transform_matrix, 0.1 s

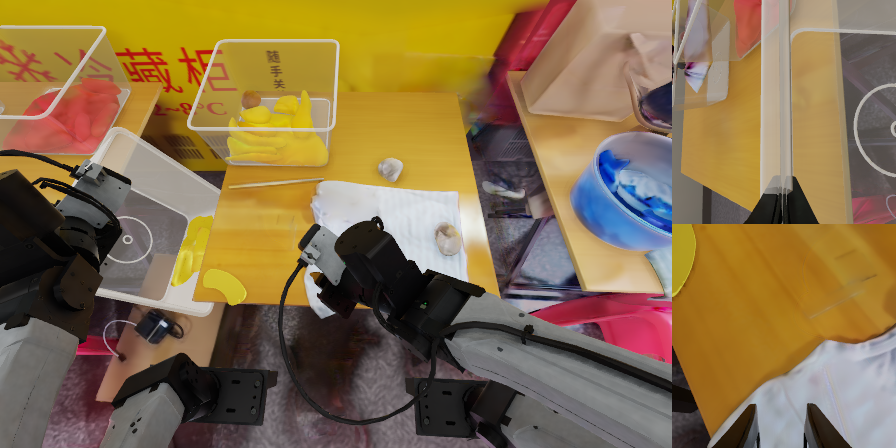R 200 42 69, 35 64 -69, 87 -49 -1, 23. L 239 420 181, 56 68 -46, -2 -55 -83, 3. Camera 58 -4 547, 44 4 -90, 4 -100 -2
right matrix: 0.347 0.871 0.349 0.200 0.594 -0.492 0.636 0.042 0.725 -0.014 -0.688 0.069; gripper: 0.023
left matrix: 0.827 -0.017 0.562 0.239 -0.476 -0.552 0.685 0.420 0.298 -0.834 -0.464 0.181; gripper: 0.003

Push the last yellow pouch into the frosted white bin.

right matrix: 0.341 0.854 0.393 0.203 0.554 -0.521 0.650 0.087 0.759 -0.004 -0.651 0.076; gripper: 0.019
left matrix: 0.828 -0.017 0.561 0.239 -0.476 -0.551 0.685 0.420 0.297 -0.834 -0.465 0.181; gripper: 0.000
